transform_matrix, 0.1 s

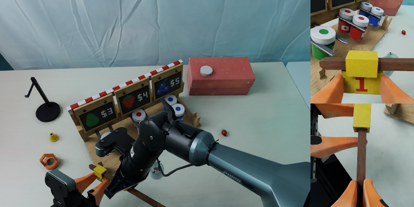R 169 20 174, -15 37 -92, 71 -61 -36, 10. L 198 93 125, 73 -59 -36, -54 -81 24, 43. Camera -13 -46 746, 59 -3 -80, -5 -100 0
right matrix: 0.693 0.706 -0.146 0.169 0.700 -0.610 0.372 0.020 0.174 -0.360 -0.917 0.174; gripper: 0.010
left matrix: 0.430 -0.537 0.726 0.198 -0.015 -0.808 -0.589 0.093 0.903 0.242 -0.356 0.125; gripper: 0.043

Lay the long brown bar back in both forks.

right matrix: 0.657 0.740 -0.144 0.170 0.731 -0.580 0.359 0.018 0.182 -0.341 -0.922 0.175; gripper: 0.000
left matrix: 0.434 -0.525 0.732 0.198 -0.007 -0.815 -0.580 0.097 0.901 0.246 -0.358 0.123; gripper: 0.000
